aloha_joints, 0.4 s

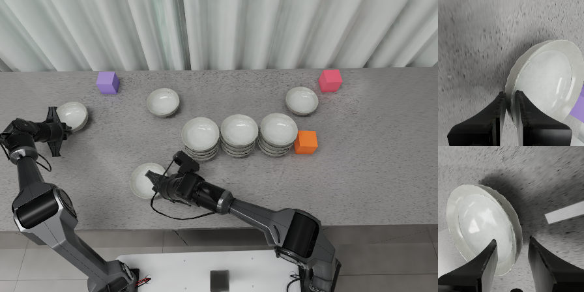R joints 64 113 -97 -2 46 93, 253 165 51, 27 44 -85, -41 -75 -52, 31. L joints 33 118 -102 -26 54 -49, 470 507 44, 53 -3 -84, 84 -3 53, 9. Camera 0 5 850, 44 -2 -90, -3 -100 0
[0.571, 2.065, -1.787, -0.452, 0.941, -0.848, 0.10, 1.119, 1.980, -1.699, -0.041, 0.800, 1.616, 0.31]

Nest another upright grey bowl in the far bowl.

[0.520, 1.929, -1.736, -0.430, 1.022, -0.891, 0.00, 1.087, 1.910, -1.813, -0.037, 0.985, 1.591, 0.32]
